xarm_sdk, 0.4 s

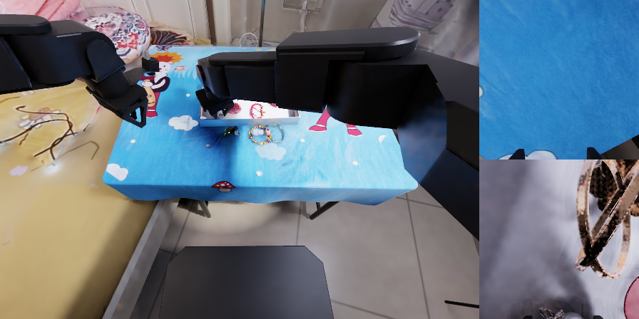R 638 84 19, 13 3 -99, 43 -90 3, 26. L 523 262 123, 1 0 -100, -57 -82 0, 29. Base. Camera 217 26 469, 50 -1 -87, -1 -100 0
right.set_servo_cartesian([637.9, 84.2, 19.0, 178.2, -7.1, 25.6])
right.set_gripper_position(219)
left.set_servo_cartesian([522.9, 262.1, 123.4, -179.9, -0.3, -34.6])
left.set_gripper_position(243)
base.move(0.0, 0.0, 0.0)

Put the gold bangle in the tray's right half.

right.set_servo_cartesian([634.2, 86.2, 59.3, 178.2, -6.6, 25.4])
right.set_gripper_position(232)
left.set_servo_cartesian([523.0, 262.2, 123.3, -179.9, -0.2, -34.5])
left.set_gripper_position(257)
